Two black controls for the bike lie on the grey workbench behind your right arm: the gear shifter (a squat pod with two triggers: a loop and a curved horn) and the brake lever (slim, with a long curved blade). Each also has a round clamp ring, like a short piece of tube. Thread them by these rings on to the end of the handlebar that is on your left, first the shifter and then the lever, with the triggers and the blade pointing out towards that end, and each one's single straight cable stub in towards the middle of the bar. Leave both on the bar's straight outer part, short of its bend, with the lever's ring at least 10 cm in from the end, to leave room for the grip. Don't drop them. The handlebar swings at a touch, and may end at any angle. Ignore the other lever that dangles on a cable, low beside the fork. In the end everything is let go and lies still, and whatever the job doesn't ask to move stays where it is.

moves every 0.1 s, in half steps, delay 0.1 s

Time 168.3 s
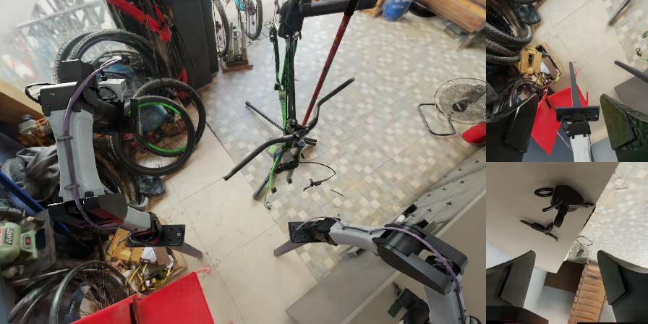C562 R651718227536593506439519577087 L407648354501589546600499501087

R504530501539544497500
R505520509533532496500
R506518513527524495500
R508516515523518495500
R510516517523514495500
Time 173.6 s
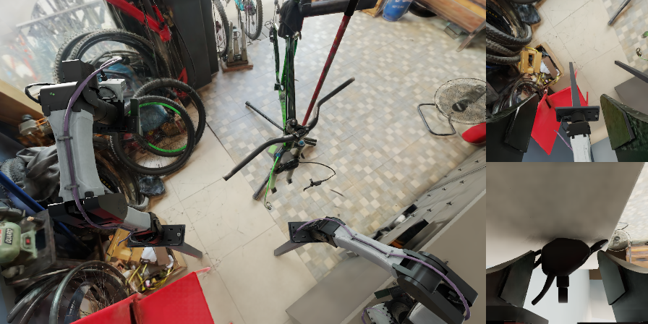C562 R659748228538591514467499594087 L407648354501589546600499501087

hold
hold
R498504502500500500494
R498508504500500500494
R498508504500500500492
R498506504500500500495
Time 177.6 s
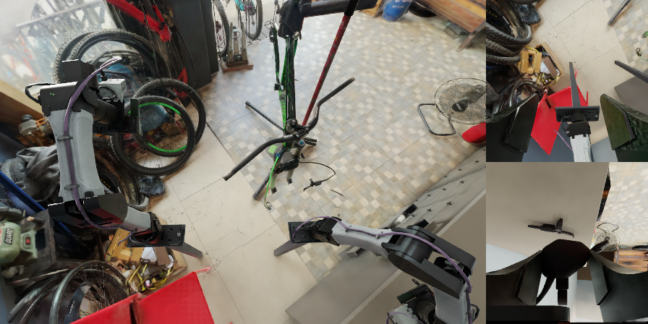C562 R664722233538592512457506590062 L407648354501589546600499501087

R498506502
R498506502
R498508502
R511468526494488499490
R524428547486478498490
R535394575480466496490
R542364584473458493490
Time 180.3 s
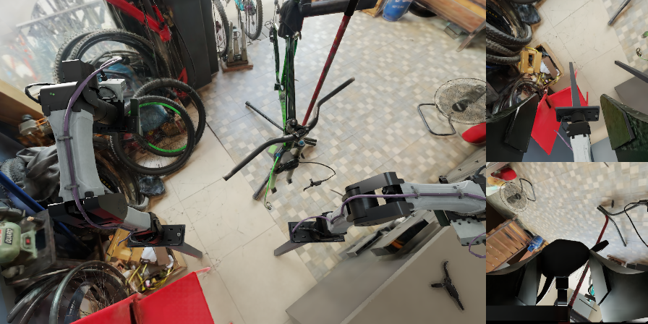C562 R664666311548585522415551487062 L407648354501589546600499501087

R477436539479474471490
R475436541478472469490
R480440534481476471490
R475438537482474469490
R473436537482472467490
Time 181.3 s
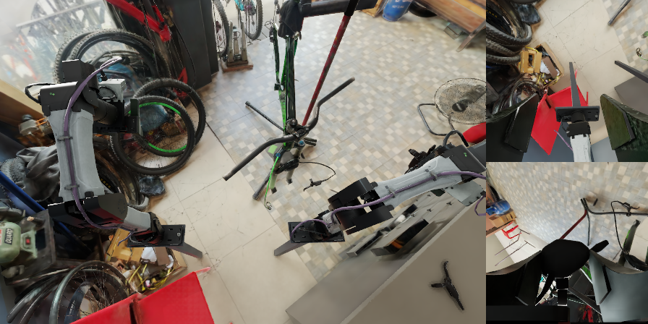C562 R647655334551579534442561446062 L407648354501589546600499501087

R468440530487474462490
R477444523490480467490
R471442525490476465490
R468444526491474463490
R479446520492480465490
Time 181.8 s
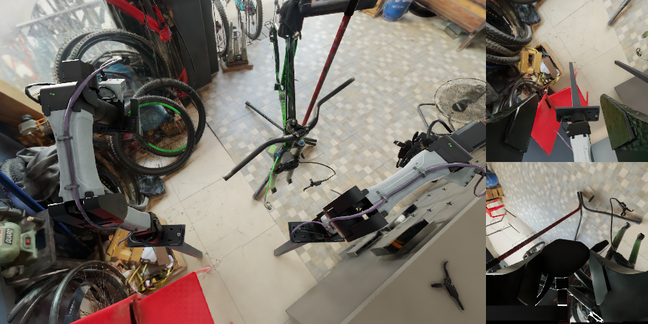C562 R637652342551576541461562432062 L407648354501589546600499501087

R471442525495476463490
R469442524493474459490
R482446518495482463490
R473444521497478461490
R471442521499476460490
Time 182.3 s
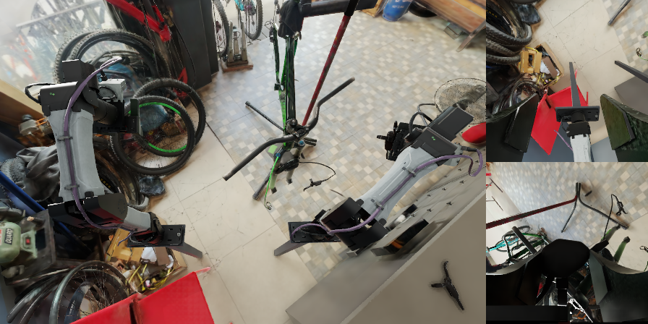C562 R627649349548573549485562423062 L407648354501589546600499501087

R458440527500468456490
R450438532500464454490
R452440528502464452490
R454444528504464452490
R456444527506466452490
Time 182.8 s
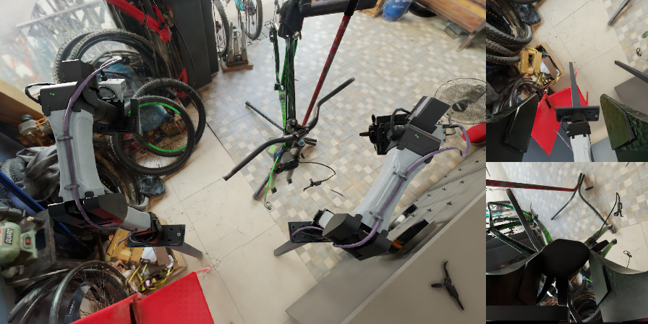C562 R611645356541568561519559421062 L407648354501589546600499501087

R458446529508466453490
R458448531510466453490
R460450531512466453490
R485454522515482462490
R489456521517484464490
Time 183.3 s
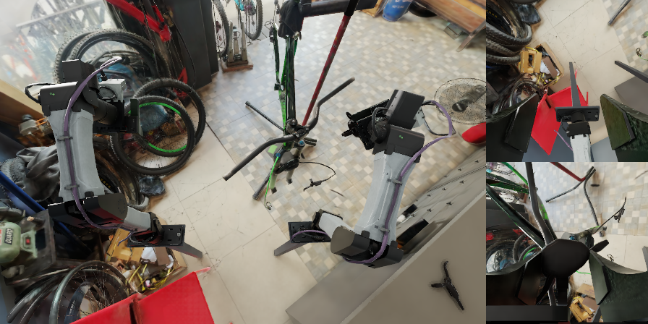C562 R595642360531563572553551432062 L407648354501589546600499501087

R491458521516486466490
R485458522518486466490
R495460522520492472490
R504460519519498474490
R508458519519500476490
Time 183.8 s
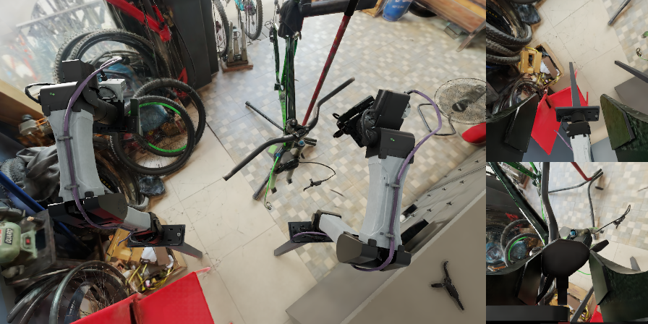C562 R588641361526560576567545441062 L407648354501589546600499501087

R503458521521498476490
R506458519521500478490
R508458517521500480490
R510458517521502480490
R508458519521502480490
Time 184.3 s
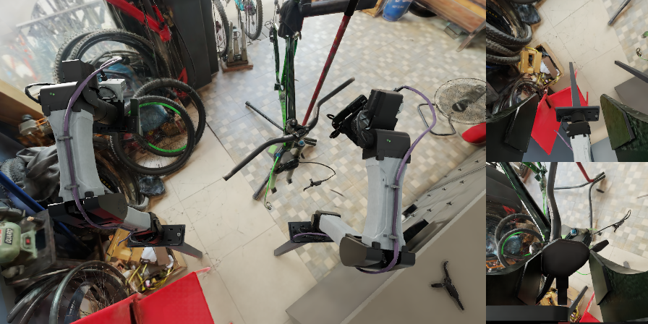C562 R584641362522558578575541448062 L407648354501589546600499501087

R508458519522502483490
R514458518522506485490
R522460515522508487490
R524460515522510489490
R524460515522510489490
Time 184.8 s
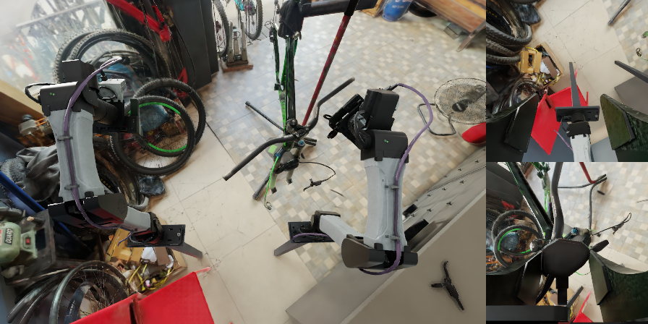C562 R582641362521557579578540451062 L407648354501589546600499501087

R522460515521510491490
R520462515519510490490
R516470514515508492490
R513480512511506495490
R507488509506504499490
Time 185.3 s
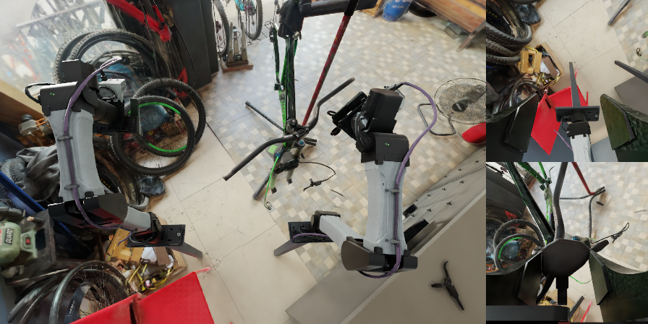C562 R585636364527549583577540451062 L407648354501589546600499501087

R501496504
hold
hold
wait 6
R469502504499484492490
R441502507500470482490
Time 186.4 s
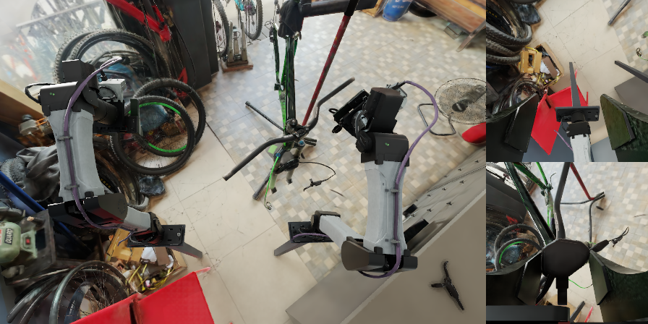C562 R583636365525549584579539454062 L407648354501589546600499501087

R420500510503460474490
R422494508506458469490
R427488507510460467490
R429486507512460465490
R425488505514460466490
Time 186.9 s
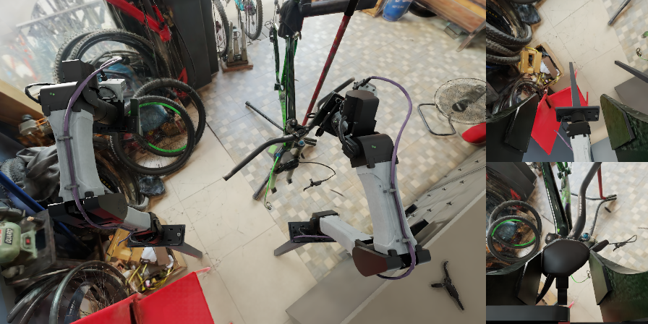C562 R563638366505545589595526482062 L407648354501589546600499501087

R425490505514460466490
R453488504513474473490
R453488504515476474490
R445492503515474474490
R451494502513478477490
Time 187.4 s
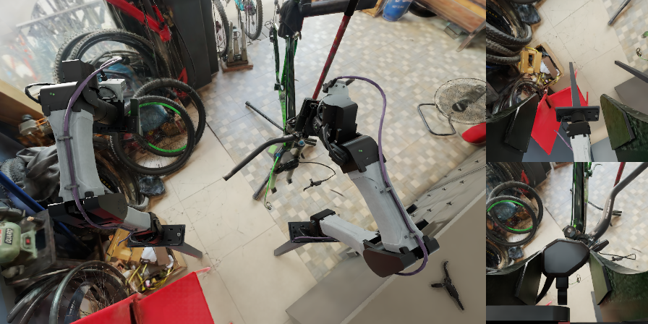C562 R550639365491541591599513504062 L407648354501589546600499501087

R446494499515474478490
R441496501517474476490
R448498499515478478490
R438500496515476478490
R436500498517476476490
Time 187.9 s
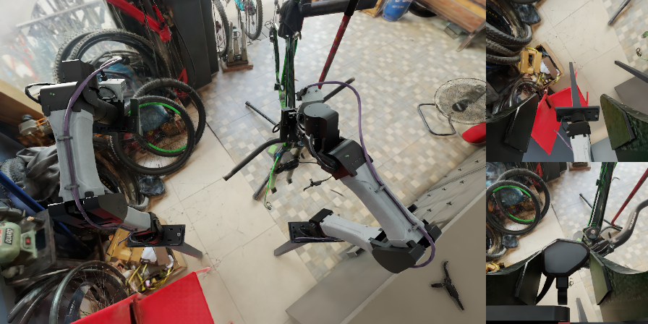C562 R537639362478536590597501524062 L407648354501589546600499501087

R438506498517476478490
R434512496517476476490
R432512493517476476490
R429508491517476478490
R427512489519478480490
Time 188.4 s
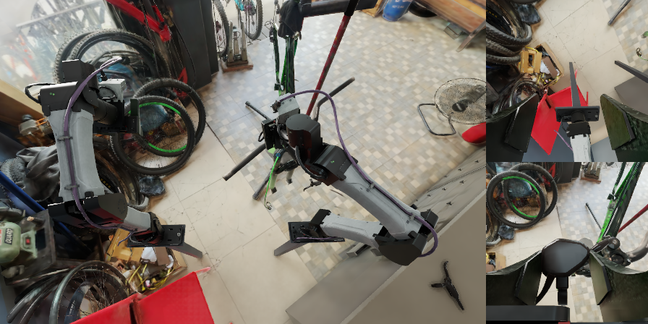C562 R521643357462533587589485544062 L407648354501589546600499501087

R429516485521478480490
R428518481521478478490
R428516479521478480490
R426516479523478481490
R427520475522478483490
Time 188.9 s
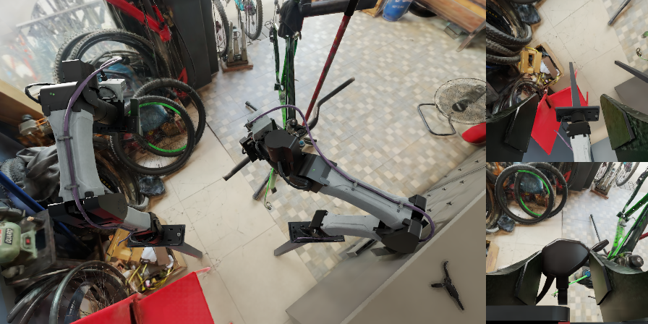C562 R507648351451530582578473556062 L407648354501589546600499501087

R447514485518486486490
R448514483520488488490
R446516479520488488490
R434526467522482487490
R448522477518486488490
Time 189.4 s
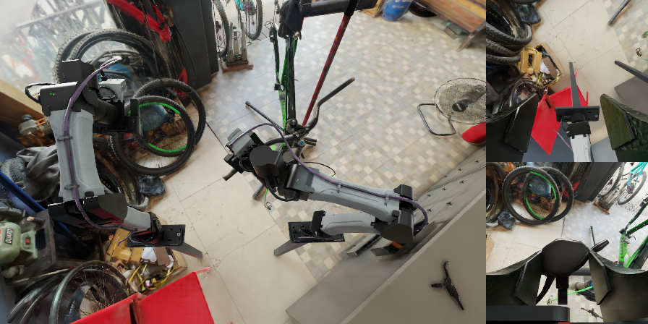C562 R493654342441527576565460564062 L407648354501589546600499501087

R450524478518488488490
R449524473519488490490
R438532462521484491490
R453530472517488490490
R457532476519490492490
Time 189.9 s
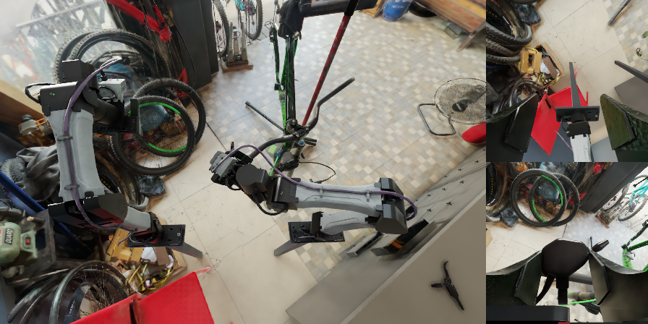C562 R483662334434525571555451568062 L407648354501589546600499501087

R455530476521490497490
R446542465521488497490
R455536474517490494490
R458538481516492498490
R458540485518492504490
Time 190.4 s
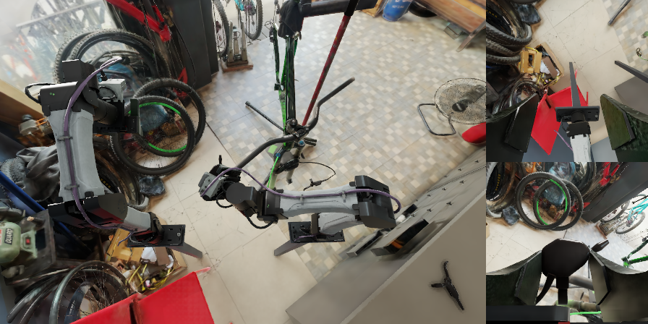C562 R476670328429522567548445568062 L407648354501589546600499501087

R454552482518492504490
R464542485516492502490
R470528500513494508490
R474514513512496514490
R472518517510496513490
